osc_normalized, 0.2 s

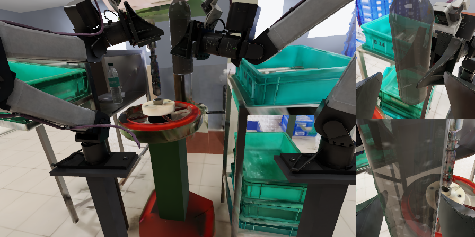R 205 67 293, 49 84 23, 87 -49 -6, 67. L 177 133 346, 34 -91 24, -94 -34 4, 86. Camera -404 -5 277, 93 15 -34, 13 -99 -7

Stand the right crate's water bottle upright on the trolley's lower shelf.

[0.000, 0.000, 0.000, 0.000, 0.000, 0.000, -0.14, 0.009, -0.012, 0.006, -0.003, -0.001, 0.004, -0.99]
